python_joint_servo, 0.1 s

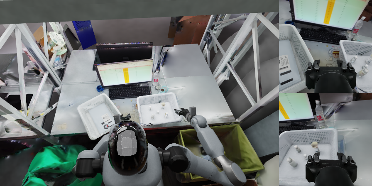R joints -104 28 53 113 70 -35 0, 461 -411 165, 73 19 -65, 13 -98 -14, 62. L joints 67 -66 5 -131 -73 37 -71, 439 51 170, 74 -18 -65, -3 -97 23, 61. Camera -136 -29 1316, 57 -4 -82, -7 -100 0
right.servo_j([-1.809, 0.482, 0.925, 1.967, 1.225, -0.606, -0.005])
right.gripper.move(0.062)
left.servo_j([1.168, -1.155, 0.091, -2.279, -1.268, 0.645, -1.235])
left.gripper.move(0.061)

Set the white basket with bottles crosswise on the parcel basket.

right.servo_j([-1.729, 0.430, 0.840, 1.908, 1.270, -0.596, 0.017])
right.gripper.move(0.060)
left.servo_j([1.078, -1.222, 0.167, -2.193, -1.285, 0.599, -1.290])
left.gripper.move(0.060)
